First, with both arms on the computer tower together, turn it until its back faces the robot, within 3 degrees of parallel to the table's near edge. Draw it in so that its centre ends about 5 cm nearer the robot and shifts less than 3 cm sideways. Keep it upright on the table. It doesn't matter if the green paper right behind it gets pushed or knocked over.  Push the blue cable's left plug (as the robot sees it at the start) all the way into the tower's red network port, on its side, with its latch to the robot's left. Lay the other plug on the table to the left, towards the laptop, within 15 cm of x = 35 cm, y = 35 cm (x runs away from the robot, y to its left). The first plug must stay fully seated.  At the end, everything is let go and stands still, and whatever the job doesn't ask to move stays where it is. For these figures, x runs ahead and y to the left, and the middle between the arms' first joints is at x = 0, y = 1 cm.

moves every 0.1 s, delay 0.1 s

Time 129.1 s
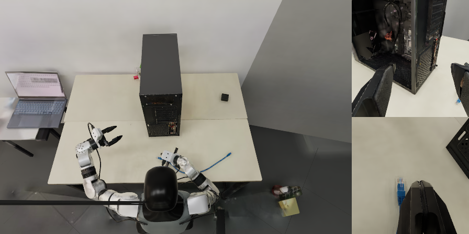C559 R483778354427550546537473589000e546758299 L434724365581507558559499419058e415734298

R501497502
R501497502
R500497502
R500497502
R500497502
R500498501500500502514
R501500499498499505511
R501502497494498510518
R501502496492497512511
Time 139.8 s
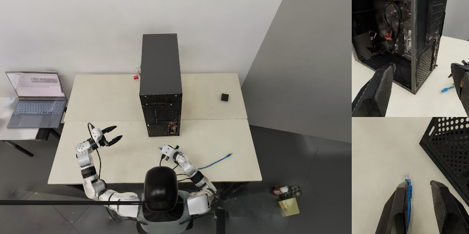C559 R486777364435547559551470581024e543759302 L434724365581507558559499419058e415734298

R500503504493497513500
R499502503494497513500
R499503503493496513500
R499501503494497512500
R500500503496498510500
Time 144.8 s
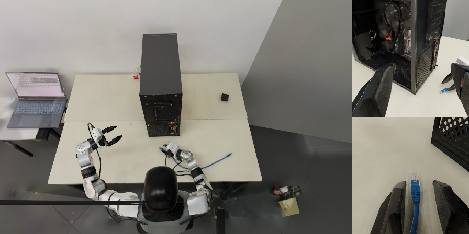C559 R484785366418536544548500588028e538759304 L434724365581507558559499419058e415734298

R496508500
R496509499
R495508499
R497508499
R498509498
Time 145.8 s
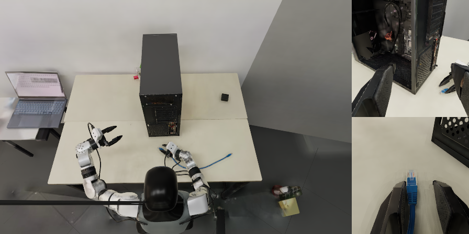C559 R482788368417533545547498588028e535759306 L434724365581507558559499419058e415734298

hold
hold
R499501499500500500494
R498501499500500500494
R499501499500500500488
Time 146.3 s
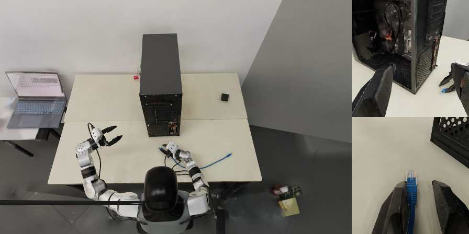C559 R482788368417534545548499588025e535759306 L434724365581507558559499419058e415734298

R499501499500499499488
R499502499500499499489
R500502499500500499491
R500502499500500499493
R499502499500500499494
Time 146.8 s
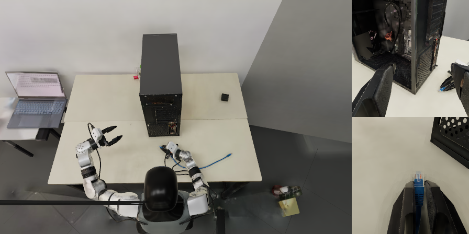C559 R482788368417533545547499588010e535759306 L434724365581507558559499419058e415734298

R499502498500499499495
R499502498500499499495
R499502498500499499504
R500502499
R499502499
R499502499
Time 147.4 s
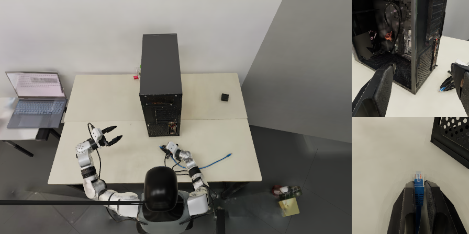C559 R482788368417533545547499588010e535759306 L434724365581507558559499419058e415734298

R499502499
R499502499
R499501499
R499502499
R499501499
R499501499
R499502499
R499502498
R499501499
R499501499
R499502498
R499502498
R499501499
R499501499
R499502499
R499502499
R499502498
R499502498
R499501498
R499502498
R499502499
R500502499
R500502499
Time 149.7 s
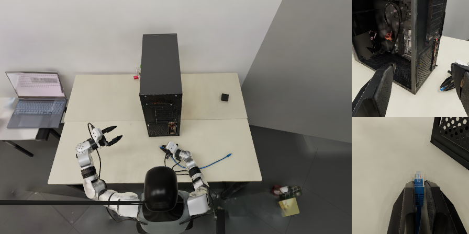C559 R482788368417533545547498588010e535759306 L434724365581507558559499419058e415734298

R499501499
R499502499
R499502499499500500514
R499501499499500500506
R499501499
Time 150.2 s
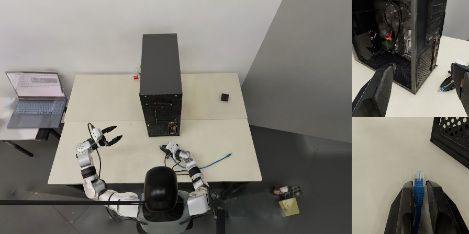C559 R482788368417533545547499588019e535759306 L434724365581507558559499419058e415734298

R499501499
hold
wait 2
R500501498499500498507
R501501498498500498507
R503501497496500496505
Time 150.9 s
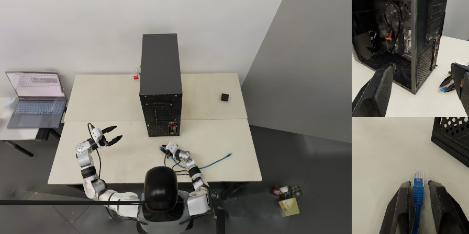C559 R482788368417534545547499588021e535759306 L434724365581507558559499419058e415734298

R505501498495501495500
R504501498496501496500
R501501498
hold
hold
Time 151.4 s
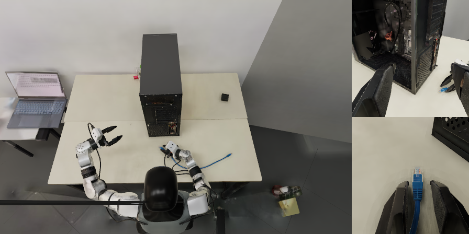C559 R483788367419540543548501588023e536759306 L434724365581507558559499419058e415734298

hold
hold
R500501501
R499502501
R499503501
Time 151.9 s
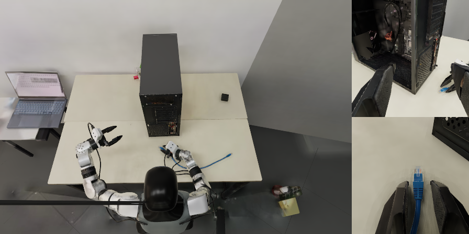C559 R483789367420540543548501588023e536759306 L434724365581507558559499419058e415734298

R498503501
R499503501
R499504501
R499505500
R499505500
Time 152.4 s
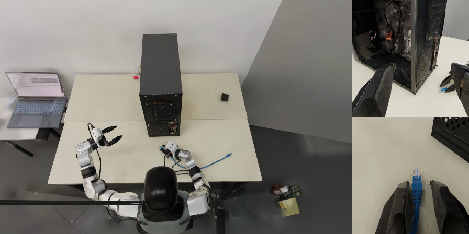C559 R482789368419539544548501588023e536759306 L434724365581507558559499419058e415734298

R500500500500500500500
hold
hold
hold
R500500500500500500494
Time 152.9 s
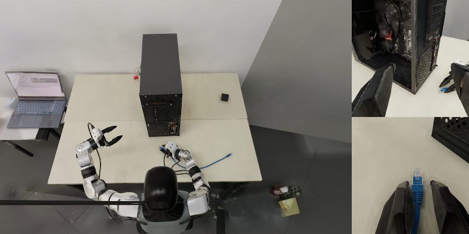C559 R482789368419539544548501588023e536759307 L434724365581507558559499419058e415734298

R500500501500500500494
R500500501500500500488
R500500501500500500490
R500500501500500500491
R500500501500500500493
